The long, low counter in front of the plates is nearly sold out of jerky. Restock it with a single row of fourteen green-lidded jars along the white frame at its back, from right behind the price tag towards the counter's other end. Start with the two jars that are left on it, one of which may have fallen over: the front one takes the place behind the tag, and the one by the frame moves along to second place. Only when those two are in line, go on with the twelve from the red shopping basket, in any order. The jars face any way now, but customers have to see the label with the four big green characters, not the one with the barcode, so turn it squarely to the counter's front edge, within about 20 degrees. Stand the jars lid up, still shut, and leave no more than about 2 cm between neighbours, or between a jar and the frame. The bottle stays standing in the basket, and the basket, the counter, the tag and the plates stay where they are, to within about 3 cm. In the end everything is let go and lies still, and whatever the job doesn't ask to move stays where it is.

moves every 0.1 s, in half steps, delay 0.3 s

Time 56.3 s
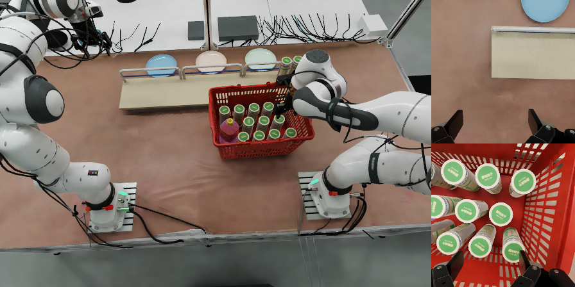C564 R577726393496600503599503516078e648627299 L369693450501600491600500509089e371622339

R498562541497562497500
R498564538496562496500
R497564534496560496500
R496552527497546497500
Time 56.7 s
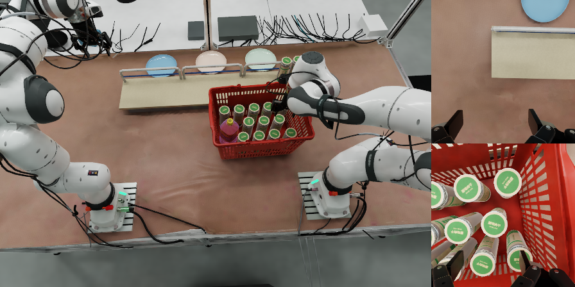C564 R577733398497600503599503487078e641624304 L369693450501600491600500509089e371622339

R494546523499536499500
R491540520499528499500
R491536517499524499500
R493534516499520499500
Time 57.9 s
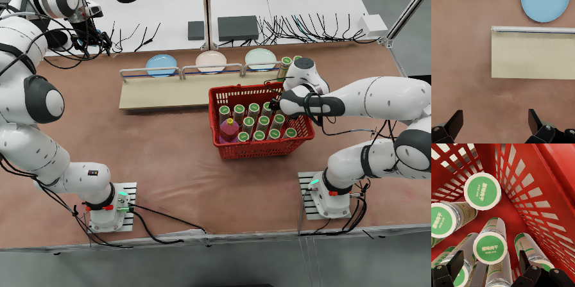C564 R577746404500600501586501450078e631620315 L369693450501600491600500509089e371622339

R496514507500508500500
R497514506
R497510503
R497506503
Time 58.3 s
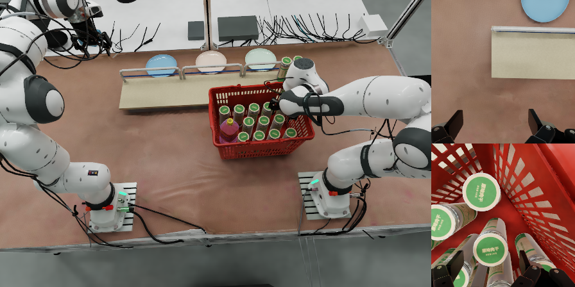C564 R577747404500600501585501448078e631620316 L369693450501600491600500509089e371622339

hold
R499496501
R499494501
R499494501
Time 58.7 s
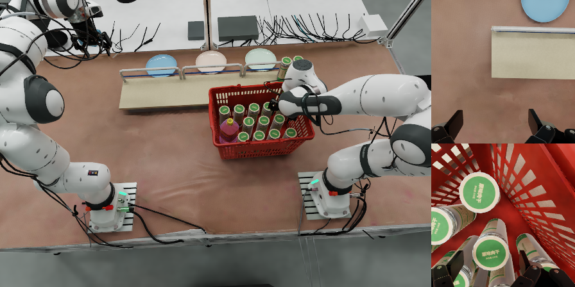C564 R577749405500600501584500446078e630620318 L369693450501600491600500509089e371622339

R500496500
hold
hold
R503498497
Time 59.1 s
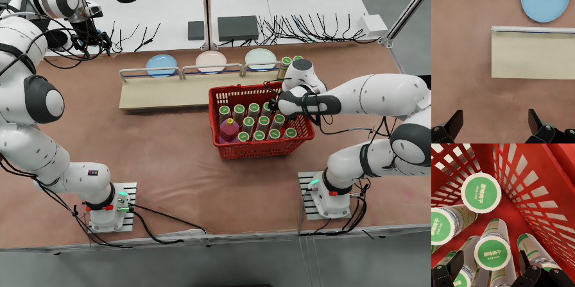C564 R576749405500600501584501446078e630620318 L369693450501600491600500509089e371622339

R503498497
R503498497
R501508499
R500518500
R500528503
R500536503
R501540504
R501538504
R503536503
R503532503
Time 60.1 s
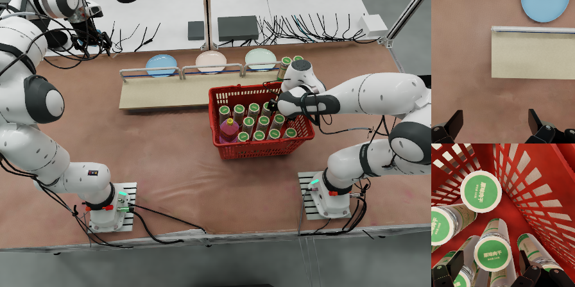C564 R576750405500600500584500446078e629620320 L369693450501600491600500509089e371622339

R503532503
R506528503
R506524503
R507520501
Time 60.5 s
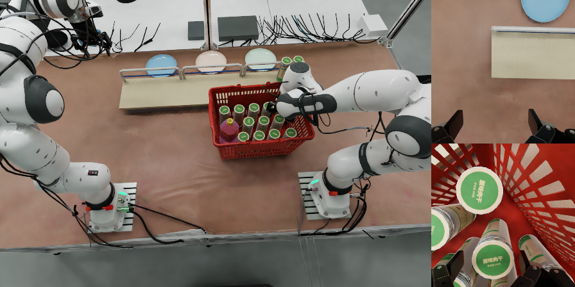C564 R576754405499600499584500446078e628619324 L369693450501600491600500509089e371622339

R507516501504498499460
R507514501504498499460
R507512501504498499460
R507512501504498499460
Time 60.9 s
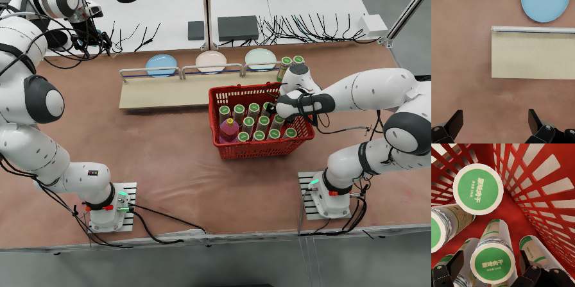C564 R576756405499600499584500446078e627619326 L369693450501600491600500509089e371622339

R507512501504498499460
R507512501503498497460
R508512500503498497460
R508512500
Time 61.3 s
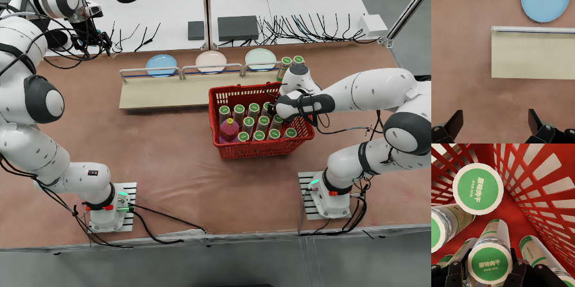C564 R575756405499600499584500446053e627619326 L369693450501600491600500509089e371622339

R508512500
R508512500
R508512500
R508512500
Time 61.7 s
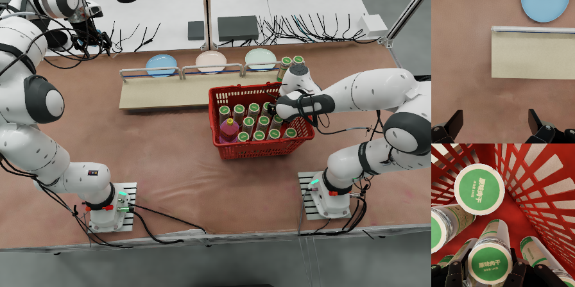C564 R575756405499600500584501446053e627619325 L369693450501600491600500509089e371622339

R508512500
R508512500
R508512500
R508512500
R508512500
R508510500
R508510500
R508510500
R508510500
R508510500
R508510500
R508510500
R508496500
R507480499
R507444499501492499490
R507410499501484499490
R507374501501468499490
R506346503503452500490
R504342504503444500490
R501350504501440501490
R499364504501440501490
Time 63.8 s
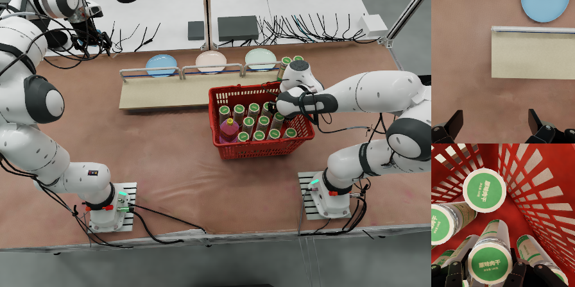C564 R576749405501600499588499452053e629620321 L369693450501600491600500509089e371622339

R497374508500440503490
R494378514499440501490
R493378518499438501490
R490376524499438501490
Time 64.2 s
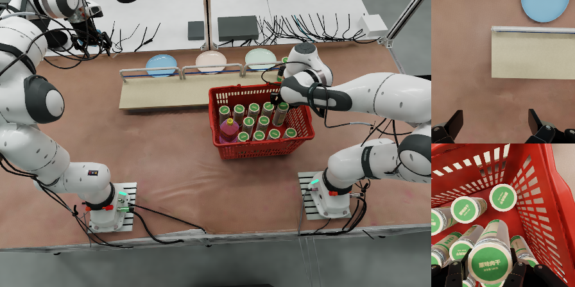C564 R576732406501600500597499474053e633621312 L369693450501600491600500509089e371622339

R487376530496438501490
R484380535496438501490
R483386542496438501490
R479396552494438500490
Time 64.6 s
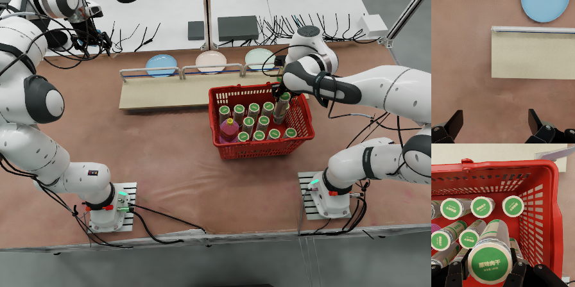C564 R574716410500600501600500505053e636621311 L369693450501600491600500509089e371622339

R476404561493438499490
R473412569493438499490
R473416578494438497490
R473424583494438497490
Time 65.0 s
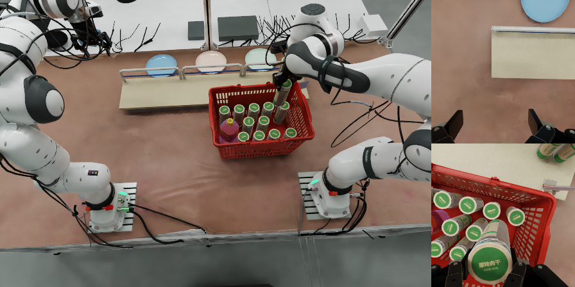C564 R573701415499600502594500533053e637621315 L369693450501600491600500509089e371622339

R474430588494440497490
R480446568494454497490
R481456572494454497490
R484460578494450497490
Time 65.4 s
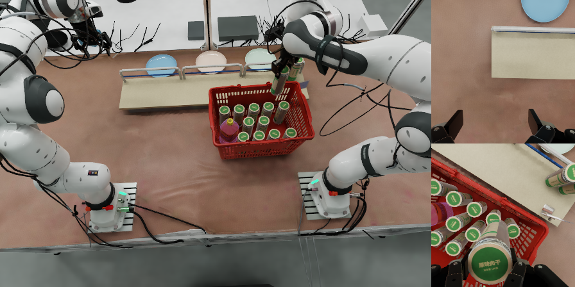C564 R569691425500600501581500558053e633619325 L369693450501600491600500509089e371622339

R488466562496458499490
R490472572496456499490
R490480581497452497490
R493482564497460497490
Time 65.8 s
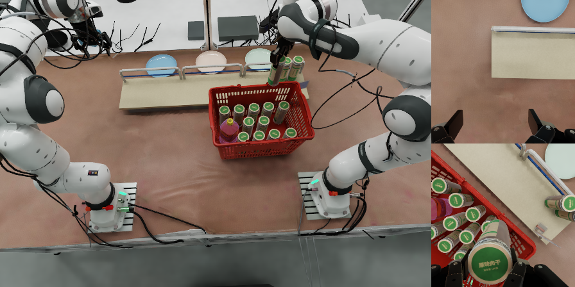C564 R567688434500600500569500573053e630619334 L369693450501600491600500509089e371622339

R493494569497456497490
R495504575497450497490
R500498559497460497490
R501508566497458497490
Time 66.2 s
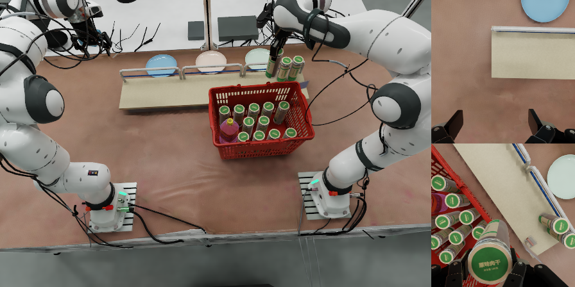C564 R565687446500600500552501585053e625620344 L369693450501600491600500509089e371622339

R504516572499452499490
R507530578500444497490
R510542583501442499490
R508528565501456499490
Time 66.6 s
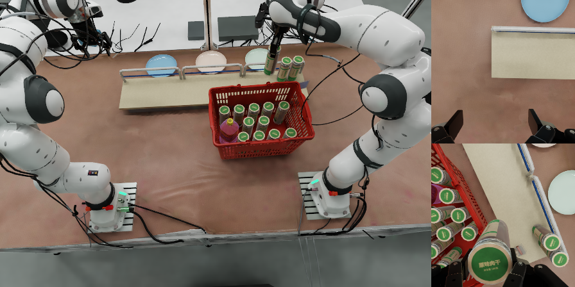C564 R565691454500600498535502594053e622622352 L369693450501600491600500509089e371622339

R511532559500456500490
R514534559501452499490
R513520547501460499490
R515530550501456499490
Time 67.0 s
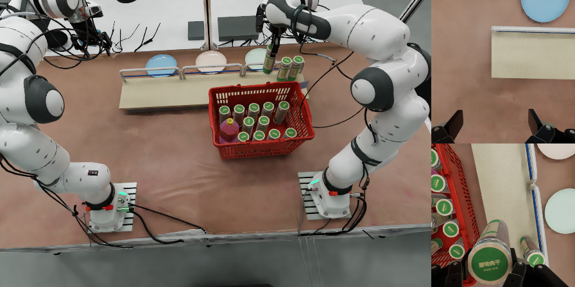C564 R566700464501600498512502599053e619625359 L369693450501600491600500509089e371622339

R518540552501452499490
R515526544501460499490
R518538544501458499490
R520546545501452499490
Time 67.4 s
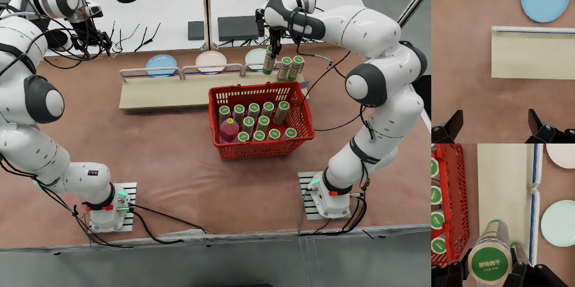C564 R567707470501600498493502600053e618628364 L369693450501600491600500509089e371622339

R517532537501460499490
R520542537501456499490
R522550537501452499490
R518534530501460499490
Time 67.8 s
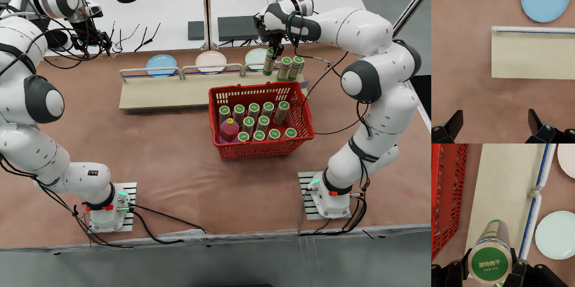C564 R570716476501600498474502596053e617630369 L369693450501600491600500509089e371622339

R522544528501460499490
R522550528501460499490
R524552527501458499490
R523550526501466499490
